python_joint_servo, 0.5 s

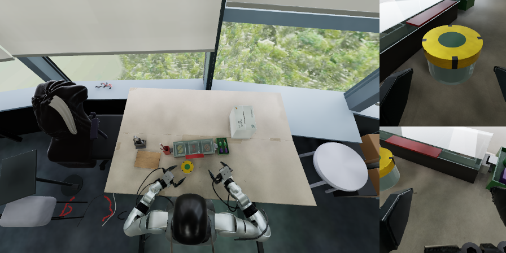R joints 9 -62 5 -39 54 20 0, 262 -133 89, 76 53 -38, 57 -82 -1, 81. L joints 9 50 -14 -26 -32 5 -21, 235 73 52, 60 -76 -25, -78 -63 1, 81. Camera 62 0 1050, 43 2 -90, 3 -100 -1
right.servo_j([0.151, -1.086, 0.092, -0.678, 0.949, 0.346, -0.008])
right.gripper.move(0.081)
left.servo_j([0.154, 0.869, -0.253, -0.461, -0.561, 0.088, -0.367])
left.gripper.move(0.081)

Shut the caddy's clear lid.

finish()
